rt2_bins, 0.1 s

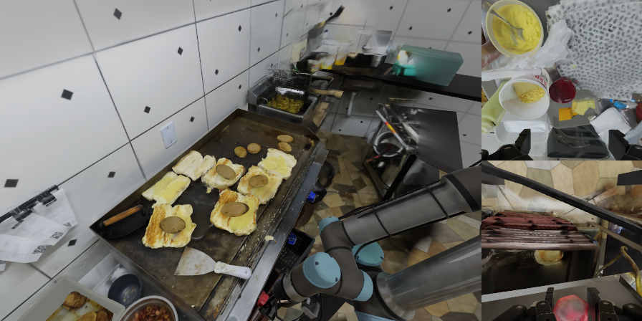R 203 -243 75, 34 19 -92, 1 98 20, 42. L 377 575 431, 51 0 -86, -3 100 -1, 87. Camera 147 8 904, 40 -64 -65, -85 -53 1

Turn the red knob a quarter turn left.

0 128 128 128 117 128 128 132 128 128 128 128 128 128 2
